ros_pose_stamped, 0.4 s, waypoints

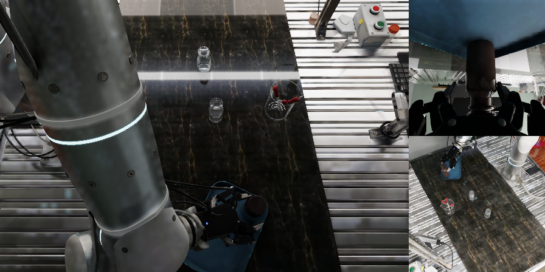R 489 -243 80, 77 28 -57, -35 94 0, 66. Camera 374 -344 837, -1 37 -93, 100 0 -1
pose: {position: {x: 0.4891, y: -0.2435, z: 0.0798}, orientation: {x: -0.156, y: 0.873, z: 0.082, w: 0.455}}
gripper: {position: 0.0664}

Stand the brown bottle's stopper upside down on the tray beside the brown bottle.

pose: {position: {x: 0.4885, y: -0.2374, z: 0.1031}, orientation: {x: -0.132, y: 0.752, z: 0.118, w: 0.635}}
gripper: {position: 0.0658}
